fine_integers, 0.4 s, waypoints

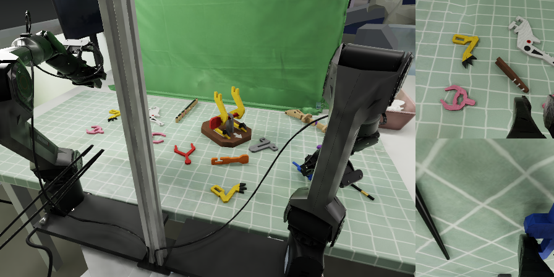R 287 -313 29, 36 35 -87, -72 70 -2, 23. L 275 370 229, 75 8 -66, 11 -99 0, 19. Camera -390 -207 531, 81 25 -54, 29 -96 0
28737,-31313,2895,-10360,24291,2575,2286,27523,37024,22923,-28142,-1471,-12793,1910

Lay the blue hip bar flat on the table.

28737,-31313,2295,-10463,24234,2607,0,27582,36833,22923,-28218,-1429,-12789,2037
